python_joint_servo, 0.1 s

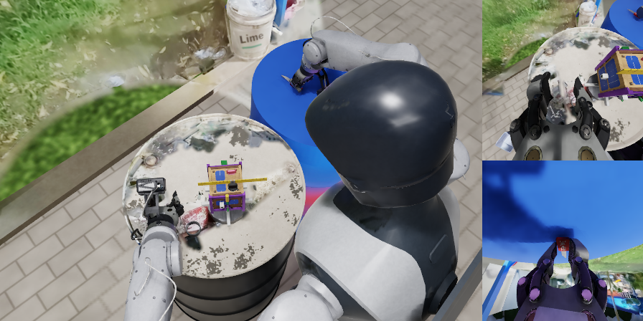R joints 17 -43 -47 -52 -148 -3 -47, 548 -493 32, 26 -3 -97, 12 99 0, 22. L joints -15 -16 29 -118 7 5 -5, 476 185 185, 68 -56 -47, -63 -78 0, 41. Camera -13 398 1192, 36 -37 -86, -72 -70 0
right.servo_j([0.301, -0.749, -0.818, -0.905, -2.581, -0.050, -0.816])
right.gripper.move(0.022)
left.servo_j([-0.263, -0.280, 0.509, -2.061, 0.121, 0.088, -0.092])
left.gripper.move(0.041)

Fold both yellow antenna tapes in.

right.servo_j([0.352, -0.730, -0.821, -0.942, -2.590, -0.064, -0.852])
right.gripper.move(0.000)
left.servo_j([-0.329, -0.261, 0.471, -2.114, 0.071, 0.105, -0.213])
left.gripper.move(0.042)
